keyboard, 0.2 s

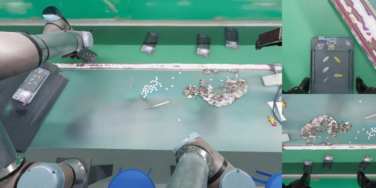R 362 326 294, 3 87 50, -100 1 4, 87. L -382 761 633, 7 99 11, -55 13 -83, 88. Camera 754, -1 91 41, 100 1 0

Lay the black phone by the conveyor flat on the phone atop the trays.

L> f4 w1
